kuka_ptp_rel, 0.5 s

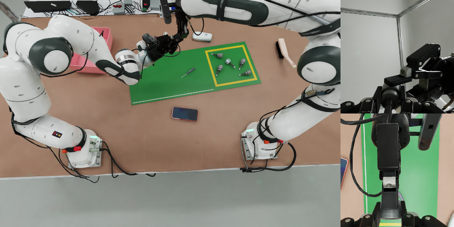R joints 29 13 20 -89 -2 102 -50, 426 -55 376, -1 5 -100, 99 16 0, 31. L joints -25 29 -17 -125 -140 83 78, 423 -46 366, 14 -83 54, -9 54 84, 30. Camera -174 26 1018, 31 -2 -95, -4 -100 1

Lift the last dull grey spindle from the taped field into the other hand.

R: PTP_REL {A1 0.00, A2 0.00, A3 0.04, A4 0.00, A5 -0.10, A6 -0.06, A7 0.00}
R: GRIP(59.9)
L: PTP_REL {A1 -0.02, A2 0.22, A3 0.11, A4 0.18, A5 0.09, A6 -0.02, A7 -0.01}
L: GRIP(0.0)
